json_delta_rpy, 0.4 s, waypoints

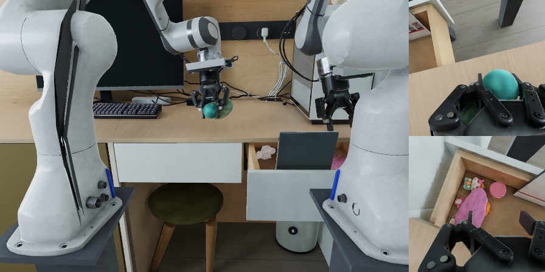R 334 -367 57, -32 -15 -94, -35 94 -3, 79. L 470 37 64, -41 -3 -91, 22 97 -13, 51. Camera -525 -8 348, 94 7 -34, 6 -100 -3

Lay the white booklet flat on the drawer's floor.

{"right": {"position": {"x": -36.1, "y": 80.6, "z": 73.8}, "rotation": {"roll": 0.8, "pitch": 1.6, "yaw": 31.1}, "grip": 0.90}, "left": {"rotation": {"roll": -0.1, "pitch": 0.0, "yaw": -0.1}, "grip": 0.14}}
